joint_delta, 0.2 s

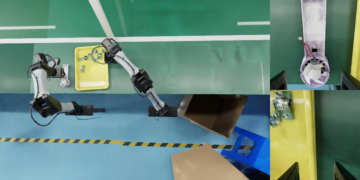R joints 42 135 120 -60 -19 41, 354 75 72, -2 40 -92, 4 -91 -40, 43. L joints 24 87 68 -67 1 24, 249 420 111, 6 1 -100, 0 -100 -1, 67. Camera 4 -188 1258, 12 6 -99, 1 -100 -6

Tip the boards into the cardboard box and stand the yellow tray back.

R504512511492492499499 L505488506498514509501
